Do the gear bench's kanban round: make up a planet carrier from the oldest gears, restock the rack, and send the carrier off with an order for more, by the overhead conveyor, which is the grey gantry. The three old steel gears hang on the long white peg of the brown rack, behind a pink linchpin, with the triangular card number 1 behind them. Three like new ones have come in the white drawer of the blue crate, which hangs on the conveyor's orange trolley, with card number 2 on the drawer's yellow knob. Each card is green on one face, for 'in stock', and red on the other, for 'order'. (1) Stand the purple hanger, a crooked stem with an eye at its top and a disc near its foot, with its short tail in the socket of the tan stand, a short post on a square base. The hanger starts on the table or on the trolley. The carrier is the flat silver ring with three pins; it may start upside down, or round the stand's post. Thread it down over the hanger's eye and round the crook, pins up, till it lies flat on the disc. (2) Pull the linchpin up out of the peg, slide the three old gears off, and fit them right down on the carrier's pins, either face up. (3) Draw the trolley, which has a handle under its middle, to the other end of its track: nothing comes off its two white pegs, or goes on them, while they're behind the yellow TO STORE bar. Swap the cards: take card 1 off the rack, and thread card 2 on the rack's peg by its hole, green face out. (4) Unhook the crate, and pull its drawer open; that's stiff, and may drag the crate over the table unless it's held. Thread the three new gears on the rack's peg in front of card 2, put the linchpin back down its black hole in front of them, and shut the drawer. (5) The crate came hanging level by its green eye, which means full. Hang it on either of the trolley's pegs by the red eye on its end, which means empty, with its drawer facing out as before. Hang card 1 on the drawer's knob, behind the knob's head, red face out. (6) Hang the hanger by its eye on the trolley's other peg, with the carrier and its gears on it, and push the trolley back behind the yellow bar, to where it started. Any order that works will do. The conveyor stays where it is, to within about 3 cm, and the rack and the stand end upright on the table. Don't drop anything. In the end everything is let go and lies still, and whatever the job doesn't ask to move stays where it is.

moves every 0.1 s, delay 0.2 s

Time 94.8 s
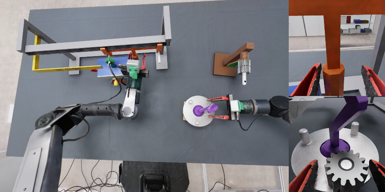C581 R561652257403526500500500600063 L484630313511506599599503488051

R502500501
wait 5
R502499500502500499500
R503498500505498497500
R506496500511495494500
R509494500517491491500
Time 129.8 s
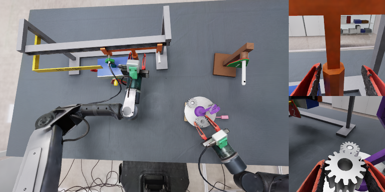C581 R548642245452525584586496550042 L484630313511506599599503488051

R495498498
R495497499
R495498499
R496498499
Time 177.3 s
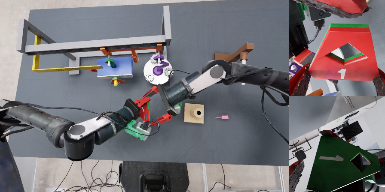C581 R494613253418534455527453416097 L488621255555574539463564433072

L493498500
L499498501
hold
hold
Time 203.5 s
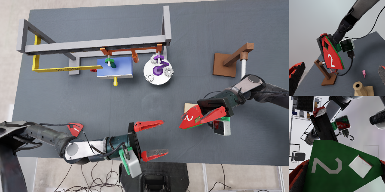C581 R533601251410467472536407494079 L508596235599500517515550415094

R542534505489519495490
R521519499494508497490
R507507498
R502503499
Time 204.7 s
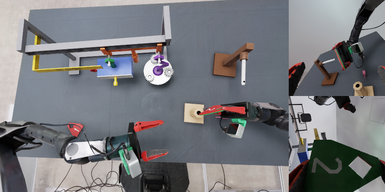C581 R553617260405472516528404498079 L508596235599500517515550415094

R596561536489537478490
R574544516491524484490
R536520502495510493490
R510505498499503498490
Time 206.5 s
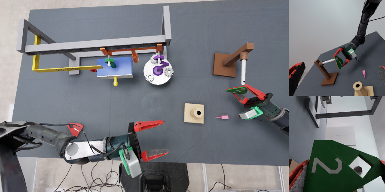C581 R588640278425503566502400506079 L508596235599500517515550415094

R499498502
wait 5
R500501501
R501500502
R500500503
R499500503
R500501503
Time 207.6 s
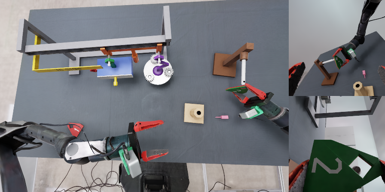C581 R588639278425502566502400505079 L508596235599500517515550415094

R500501503
R500501503
R500501503
R500502503
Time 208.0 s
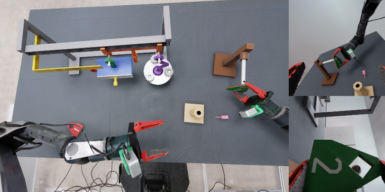C581 R589639280425502566502400506079 L508596235599500517515550415094

R499501502
R499501502
R499501502501499499490
R499501503
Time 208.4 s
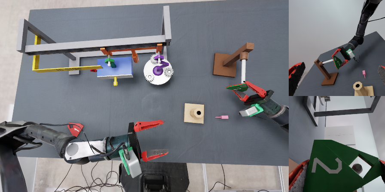C581 R589639281425502566502400506079 L508596235599500517515550415094

R499501503
R500501503
R500501502
R500501503
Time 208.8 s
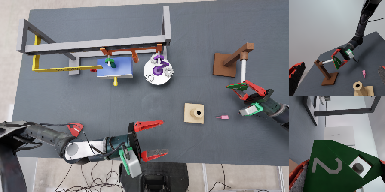C581 R589640282425502566501400505079 L508596235599500517515550415094

R499501503
R499501503
R499501502
R499501502
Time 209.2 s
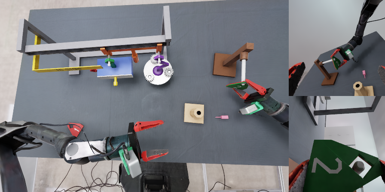C581 R589640283425502566501400505079 L508596235599500517515550415094

R500501502
R500500502
hold
hold
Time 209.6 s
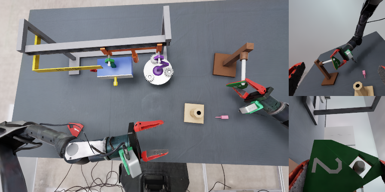C581 R589640283425502566501400505079 L508596235599500517515550415094

hold
hold
hold
R501502512
R505503533
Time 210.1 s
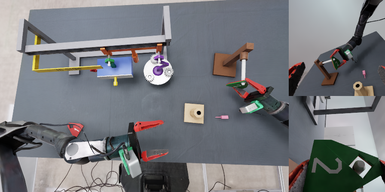C581 R589640284425502566501400505079 L508596235599500517515550415094

R504501540
R500499526
R496499509
R497500501
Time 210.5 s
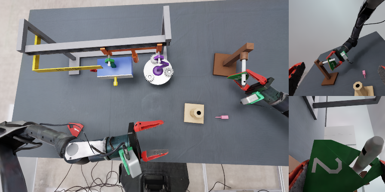C581 R592641295425503566501400505079 L508596235599500517515550415094

hold
hold
R501500507
R504502522
R505502535
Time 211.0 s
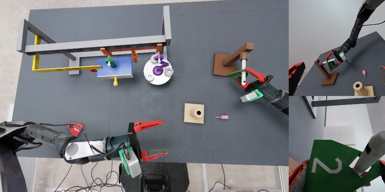C581 R591641295425503566501400505079 L508596235599500517515550415094

R501500532
R498500518
R497500506
hold
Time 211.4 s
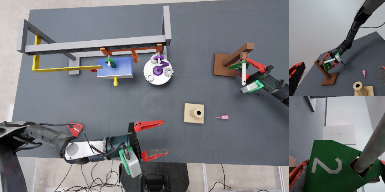C581 R593642305425503566501400505079 L508596235599500517515550415094

hold
hold
hold
R500500500500500500519
R500500500500500500519
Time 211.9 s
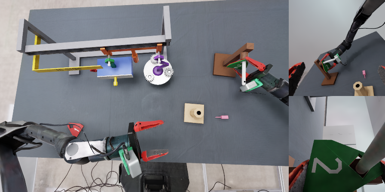C581 R593642306425503566501400505079 L508596235599500517515550415094

R500500500500499500514
hold
hold
hold
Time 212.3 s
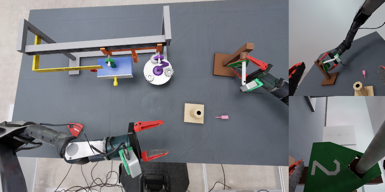C581 R593642306424503565501400505097 L508596235599500517515550415094

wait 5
L499503505498498500500
L495510516494491500500
L489519530488482499500
L482527539484475496500
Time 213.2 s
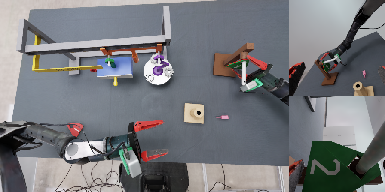C581 R593642306424503565501400505097 L507597237598501522519548414094

L474530542482471493500
L468531539482471491500
L466528531485473490500
L469523522488478491500
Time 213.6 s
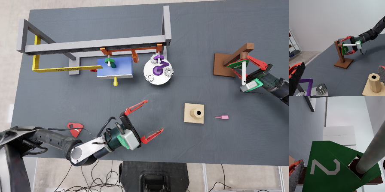C581 R593642306424503565501400505097 L498606254582501557555524420094

L479517512492486494500
L490509504496494498500
L497504501
L498502500
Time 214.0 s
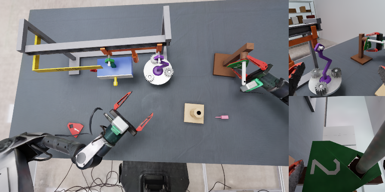C581 R593642306424503565501400505097 L490612261569501573572510432094

L499501500
L499501500
L499502501
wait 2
L492508512498495500500
L473524541494483499500
L447539570491469499500
L430539579493461498500
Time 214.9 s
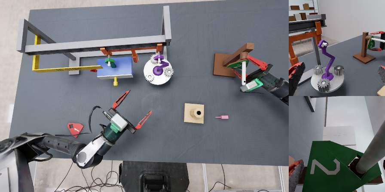C581 R593642306424503565501400505097 L485617267561505579579505439094

L430527568497463496500
L453513543501476496500
L482502518502491499500
L498498505
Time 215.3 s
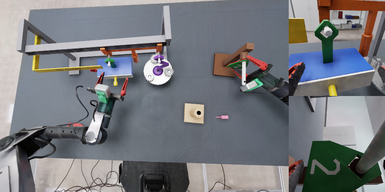C581 R593642306424503565501400505097 L457631294516510598599498484094

L503496502
L503496501
L503497501
L502497501
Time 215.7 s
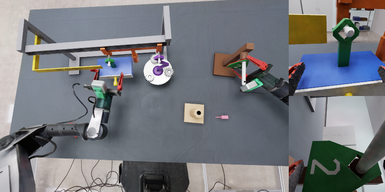C581 R593642306424503565501400505097 L456631295515510598599499485094

L502498501
hold
hold
hold
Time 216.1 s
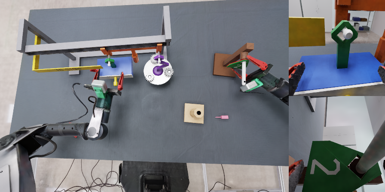C581 R593642306424503565501400505097 L457630295515510598599498485094

hold
L502501511
L505502530501500501500
L507501536
L505498522
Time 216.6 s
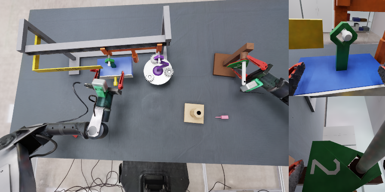C581 R593642306424503565501400505097 L457631299515509598599499485094

L504498507
hold
hold
hold
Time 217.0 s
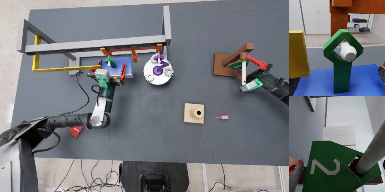C581 R593642306424503565501400505097 L459630305515508599599500485094

L500501500500500500460
L500501500500500500460
L500501500500500500460
L500500500500500500460
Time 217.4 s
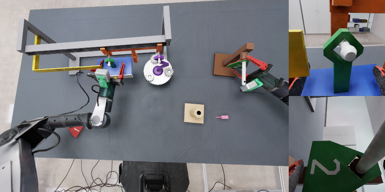C581 R593642306424503565501400505097 L459630305515508599599500485061

L500500499500500500460
L500500499500500500474
L501500499500500500488
L500500500500500500488
